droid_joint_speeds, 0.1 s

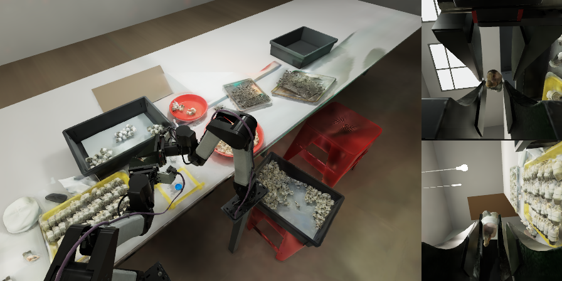R joints 19 99 30 67 -36 95, 333 3 165, 57 82 -2, -10 4 -99, 39. L joints -46 83 23 53 -17 89, 327 28 170, 87 -48 -11, -9 6 -99, 24. Camera -211 120 837, 50 -42 -76, -65 -76 0

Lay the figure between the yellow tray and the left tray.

[0.00, 0.01, 0.01, 0.00, 0.00, 0.00, 0.54, 0.00, 0.01, 0.00, 0.00, -0.01, 0.00, 1.00]
